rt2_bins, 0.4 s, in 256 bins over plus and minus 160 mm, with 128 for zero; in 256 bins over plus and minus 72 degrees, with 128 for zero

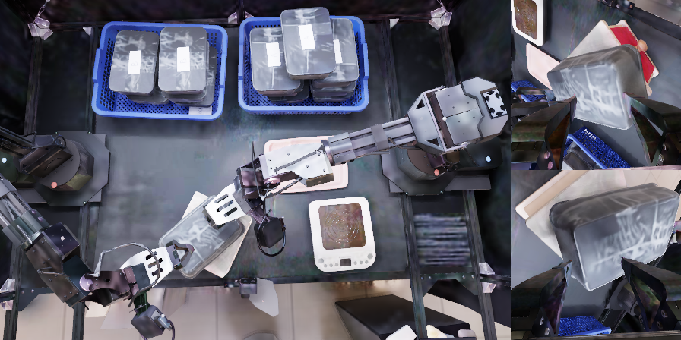R -149 53 179, -29 44 -85, -48 70 53, 55. L -231 137 204, 16 -52 -84, -33 77 -54, 54. Camera -208 -14 952, 20 -1 -98, -3 -100 1

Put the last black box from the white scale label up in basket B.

0 128 138 121 128 128 129 26 128 136 121 128 128 129 29
